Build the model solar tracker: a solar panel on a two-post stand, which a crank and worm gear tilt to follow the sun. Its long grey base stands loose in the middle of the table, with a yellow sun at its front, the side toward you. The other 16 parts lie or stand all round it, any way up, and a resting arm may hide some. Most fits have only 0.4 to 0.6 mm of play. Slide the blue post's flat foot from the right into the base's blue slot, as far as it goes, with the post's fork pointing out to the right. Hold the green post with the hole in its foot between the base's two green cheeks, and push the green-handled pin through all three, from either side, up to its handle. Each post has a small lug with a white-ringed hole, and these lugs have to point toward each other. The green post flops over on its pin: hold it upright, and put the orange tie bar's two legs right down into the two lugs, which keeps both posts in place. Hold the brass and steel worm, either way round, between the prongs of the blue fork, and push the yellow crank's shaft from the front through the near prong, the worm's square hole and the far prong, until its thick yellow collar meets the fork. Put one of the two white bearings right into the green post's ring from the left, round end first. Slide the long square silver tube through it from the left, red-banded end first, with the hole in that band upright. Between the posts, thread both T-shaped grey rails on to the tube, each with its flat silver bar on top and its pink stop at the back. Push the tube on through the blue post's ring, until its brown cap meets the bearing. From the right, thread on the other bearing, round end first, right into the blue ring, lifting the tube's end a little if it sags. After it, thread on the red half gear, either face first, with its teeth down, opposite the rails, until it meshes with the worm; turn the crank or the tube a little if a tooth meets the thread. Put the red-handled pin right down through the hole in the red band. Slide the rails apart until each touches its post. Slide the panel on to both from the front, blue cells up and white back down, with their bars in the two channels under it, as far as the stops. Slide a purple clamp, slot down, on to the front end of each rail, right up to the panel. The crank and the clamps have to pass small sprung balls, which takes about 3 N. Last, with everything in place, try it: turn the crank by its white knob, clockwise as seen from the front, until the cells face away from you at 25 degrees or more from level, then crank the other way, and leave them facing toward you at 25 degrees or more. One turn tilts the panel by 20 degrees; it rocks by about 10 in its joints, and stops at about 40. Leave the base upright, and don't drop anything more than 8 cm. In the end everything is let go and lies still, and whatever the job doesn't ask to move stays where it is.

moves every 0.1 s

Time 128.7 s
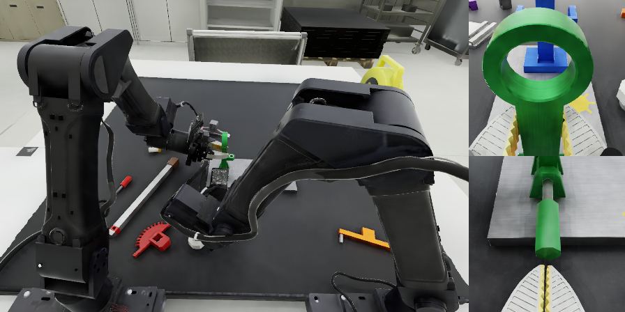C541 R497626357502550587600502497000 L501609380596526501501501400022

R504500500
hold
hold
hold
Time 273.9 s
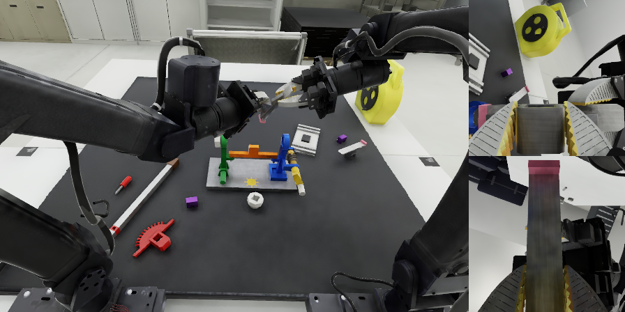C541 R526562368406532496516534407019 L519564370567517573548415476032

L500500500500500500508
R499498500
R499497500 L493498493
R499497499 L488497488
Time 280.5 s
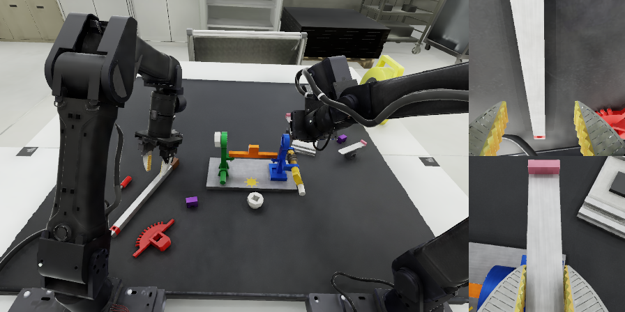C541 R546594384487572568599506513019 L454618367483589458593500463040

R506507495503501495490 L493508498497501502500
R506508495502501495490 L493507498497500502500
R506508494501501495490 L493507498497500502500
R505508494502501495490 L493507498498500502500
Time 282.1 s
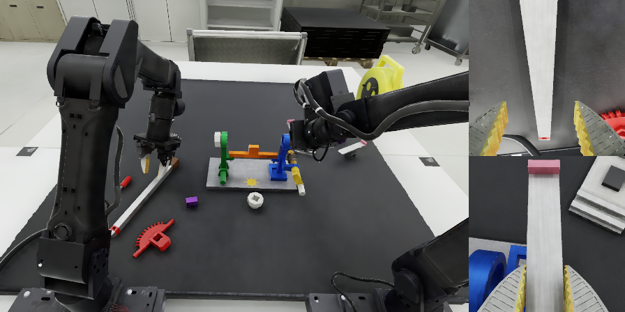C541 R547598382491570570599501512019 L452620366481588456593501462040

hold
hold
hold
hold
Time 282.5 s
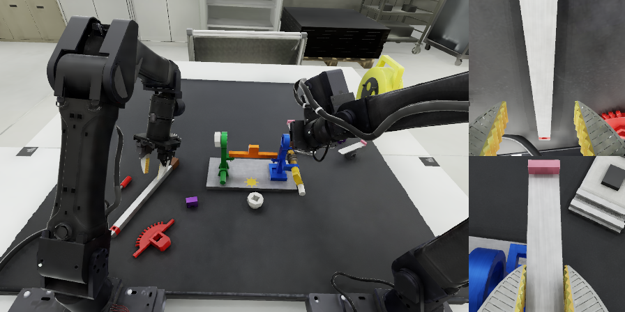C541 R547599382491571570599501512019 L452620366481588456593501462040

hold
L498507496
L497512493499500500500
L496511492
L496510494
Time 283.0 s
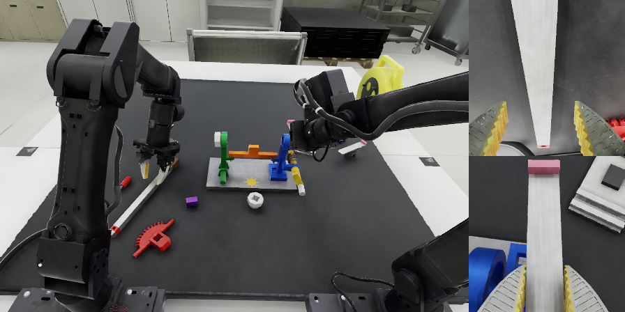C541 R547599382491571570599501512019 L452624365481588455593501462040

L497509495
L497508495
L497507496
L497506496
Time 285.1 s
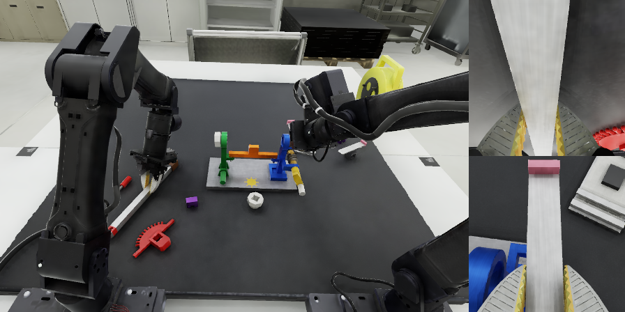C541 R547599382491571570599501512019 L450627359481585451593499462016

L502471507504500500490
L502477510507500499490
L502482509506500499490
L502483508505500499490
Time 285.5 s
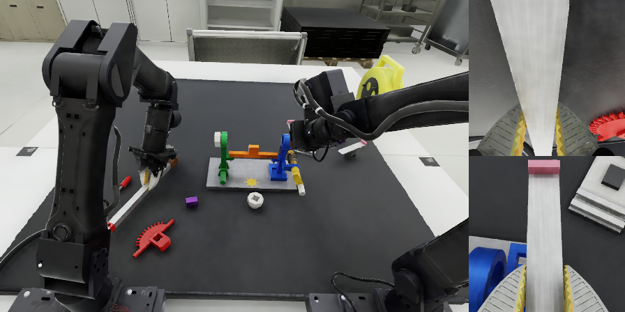C541 R547599382491571570599501512019 L450624360481585451593499462016

L502484508505500499490
L502484507505500499490
L502487507505500500490
L501491504503500500490
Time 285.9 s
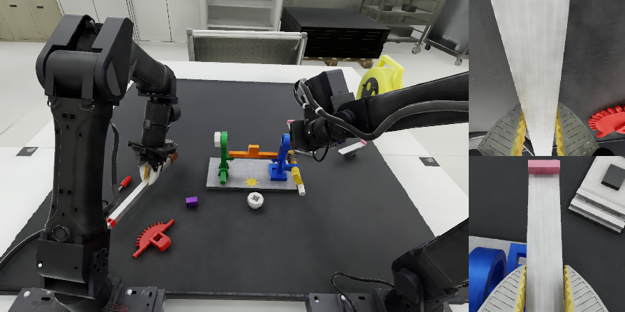C541 R547599382491571570599501512019 L450621361481587455593500462016

L501497502
hold
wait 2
R498499500 L500496501501495500490
R496499500 L500491502502490500490
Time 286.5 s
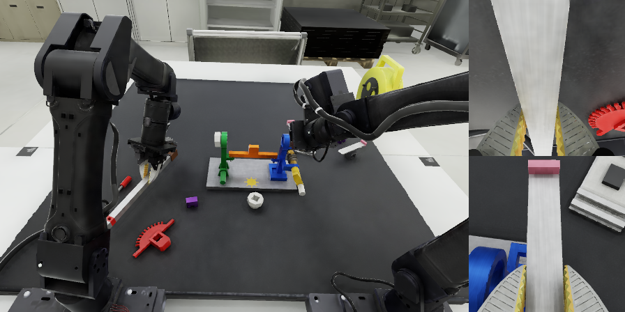C541 R547599382491571570599501512019 L450620362481587455593500463016

R495499500 L501489504505483501490
R495498501501501501490 L501488506507477500490
R497498502 L502489507507474500490
R497498502 L503491507506472500490
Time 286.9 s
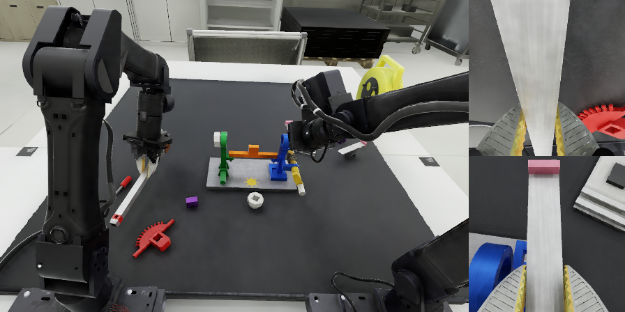C541 R546599381491571570599501513019 L449616364488590457598504481016

R498498503 L505493506505471499490
R498498503 L505493506505470499490
R498498503 L505492507505469499490
R498499503 L505492509505469498490
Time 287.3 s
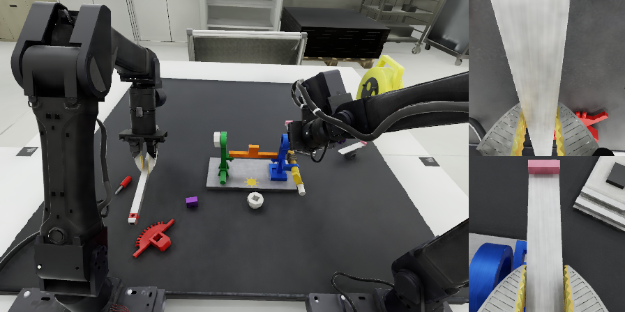C541 R546599381491571570599501512019 L449614365497591459600505504016

R498499503 L505492510505469498490
R499499503 L506493510505469498490
R499499502 L506492512505469497490
R499499502 L506492513504469497490
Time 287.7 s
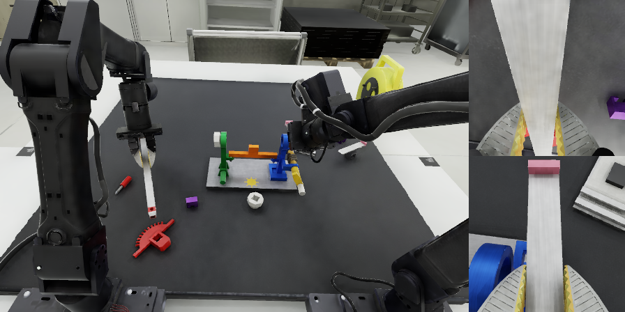C541 R546599381491571570599501512019 L450612367509593464593505535016

R499499502 L505492513504469496490
R499499502 L505493514504469496490
R499499502 L505491513503469496490
L506491512502469495490
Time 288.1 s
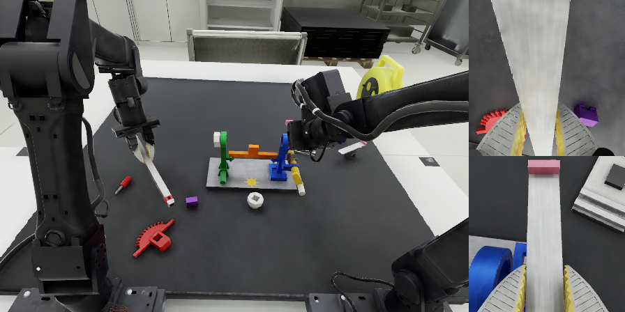C541 R546599382492571570599501511019 L450610369518594470582503557016

L506491513502469495490
L505490514502469494490
L505490514501470493490
L505490514500470493490
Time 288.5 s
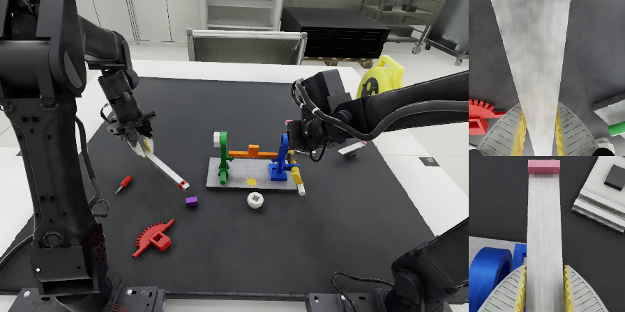C541 R546598382492571570599501511019 L450607372527593477563501578016

L506489514500470492490
L506487516500469492490
L506485516500469491490
L507486516500470491490
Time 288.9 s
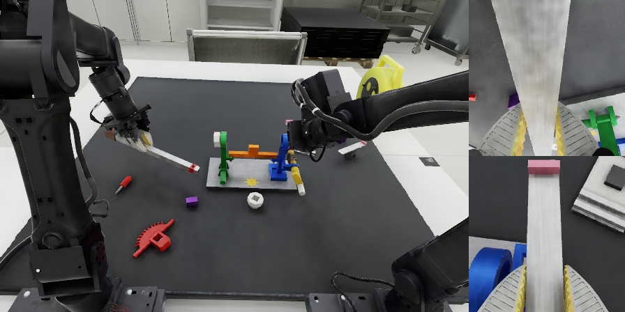C541 R546598382492570570599501511019 L450604375536592484539500592016

L508486515500472491490
L508487512499475490490
L508490509498479491490
L509493507498483491490
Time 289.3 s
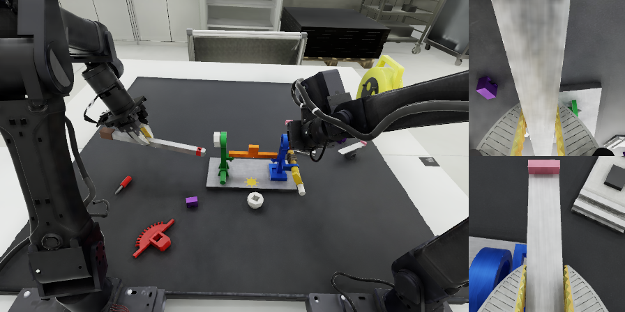C541 R546598382492570570599501511019 L451601378543590494515500599016

L511494507499486492490
L513494506499487492490
L512495504499490493490
L511498502499493494490
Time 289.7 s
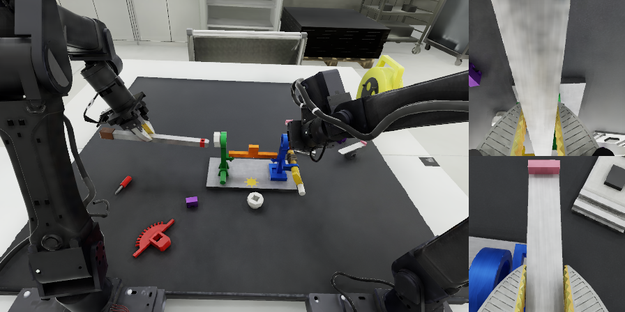C541 R546598382492570570599501511019 L452599380546589498505500600016

L509500501500495494490
L508501500500497495490
L508501499500497495490
L507501499500498495490
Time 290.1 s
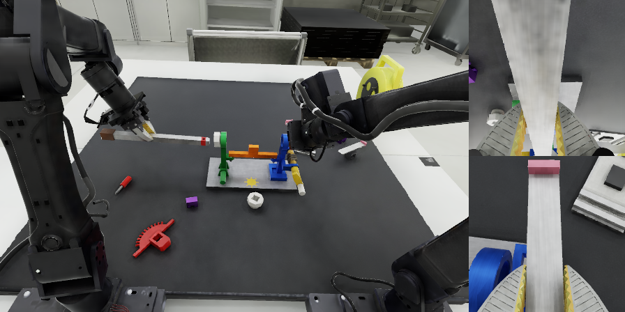C541 R546598382492570570599501511019 L453599380547588499502500600016

L506500499500498496490
L504499500500499497490
L502499500
hold
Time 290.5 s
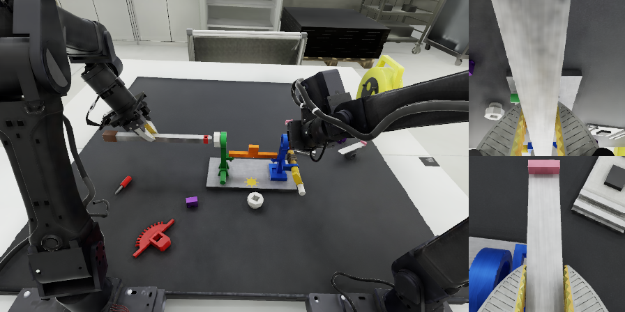C541 R546598382492570570599501511019 L454599380550587500501500600016

hold
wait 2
L501501501
L503502501
L504501500
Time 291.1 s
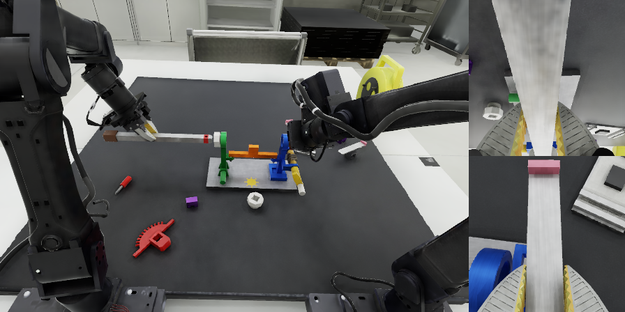C541 R546598382492570570599501511019 L454599380550587500501499600016

L506501499
L507500500
L507500500
L506500500
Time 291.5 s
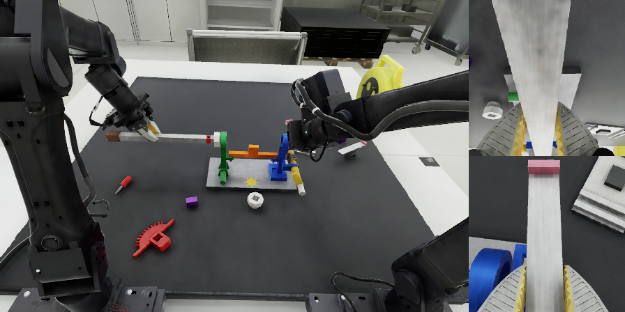C541 R546598382492570570599501511019 L456599380550587500501500600016

L506500499
L505500499
L503500499
L502500500
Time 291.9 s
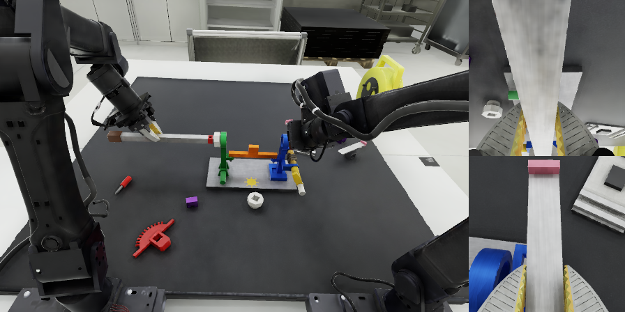C541 R546598382492570570599501511019 L457599380550587500501500600016

hold
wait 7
L503501500499500499490
L505501500
L508501500
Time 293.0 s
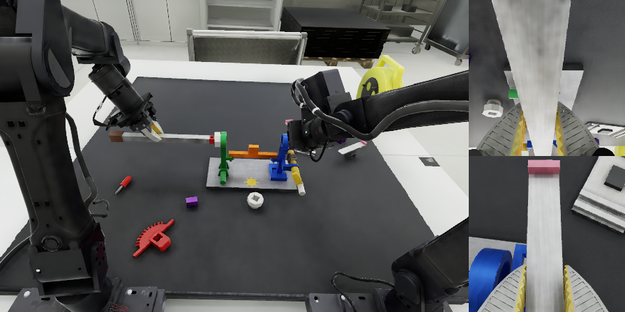C541 R546598382492570570599501511019 L458599380550587499501500600016

L509501500
L508501500
L508501499
L508501499
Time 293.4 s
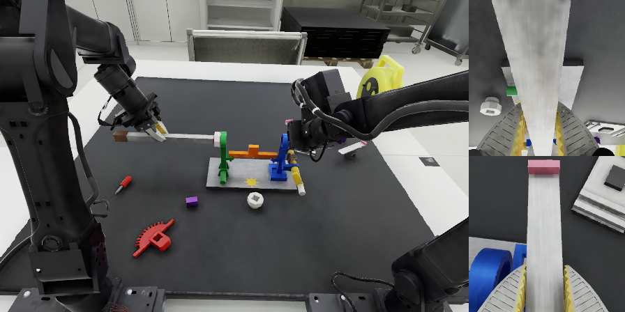C541 R546598382492570570599501511019 L461599381550586499501500600016

L507501498
L507501498
L507500498
L507500499
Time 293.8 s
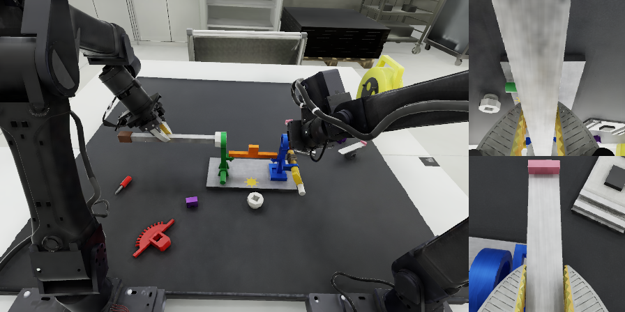C541 R546598382492570570599501511019 L464599380551586499501500600016

L507500499
L507500499
L506500498
L506500498
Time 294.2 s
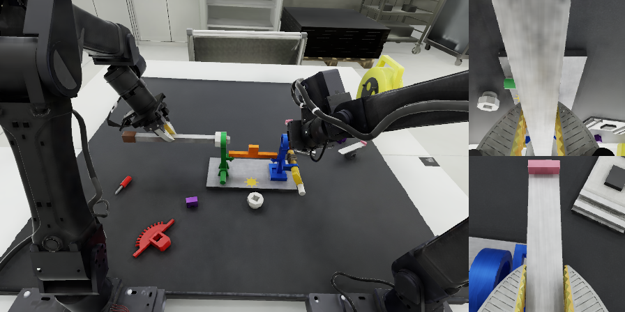C541 R546598382492570570599501511019 L466599380551586499501500600016

L507500499
L506500499
L507500499
L507500499
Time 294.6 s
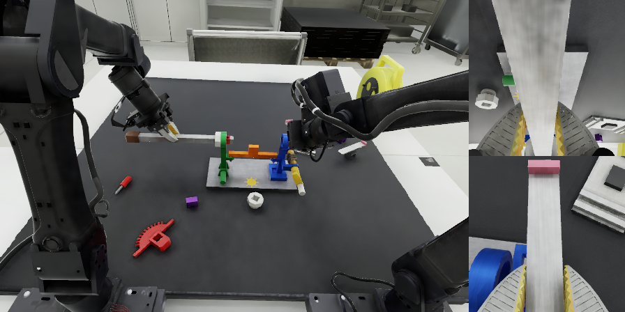C541 R546598382492570570599501511019 L468599381551586499501500600016

L506500498
L506500498
L506500499
L506500499
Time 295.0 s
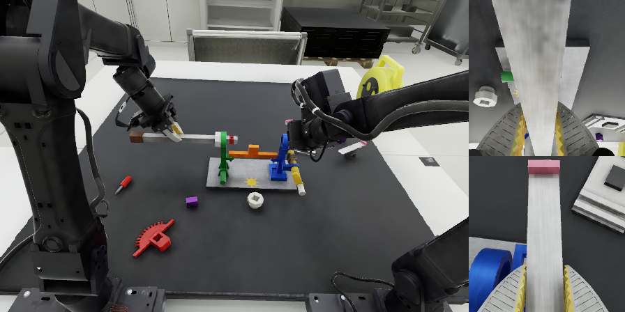C541 R546598382492570570599501511019 L471599380551586499501500600016

L507500499
L507500499
L506500499
L506500499
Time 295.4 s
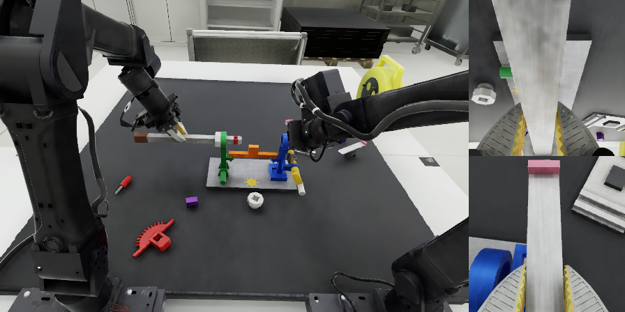C541 R546598382492570570599501511019 L473599380551586499501500600016

L506501499
L506500499
L506500498
L506500499
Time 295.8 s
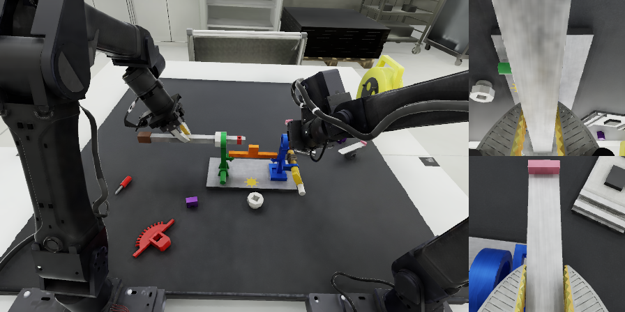C541 R546598382492570570599501511019 L476599380551586499501500600016

L506500499
L506500499
L506501499
L505501499
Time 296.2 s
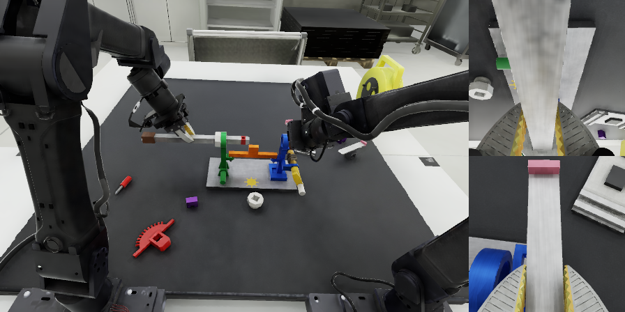C541 R546598382492570570599501511019 L478599380551586499501500600016

L505500499
L506500499
L506500499
L506500499
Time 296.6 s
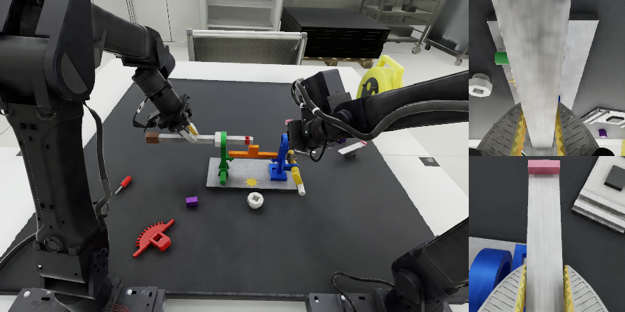C541 R546598382492570570599501511019 L481599380551586499501501600016

L506500500
L505501500
L505501500
L505501500
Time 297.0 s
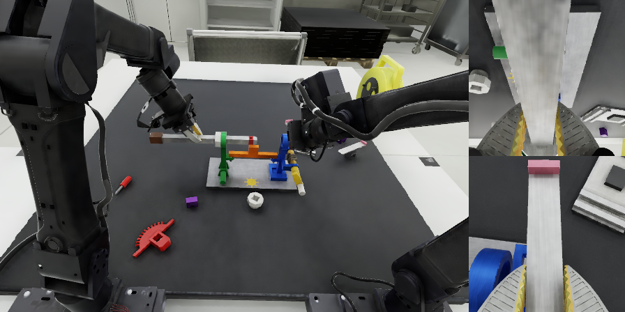C541 R546598382492570570599501511019 L483599380551586499501501600016

L505501500
L505501500
L505501500
L505501500
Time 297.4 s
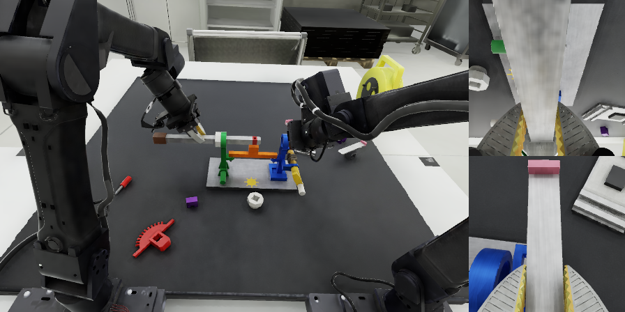C541 R546598382492570570599501511019 L486599380551586499501501600016

L505501500
L506501501
L504501501
L502501501
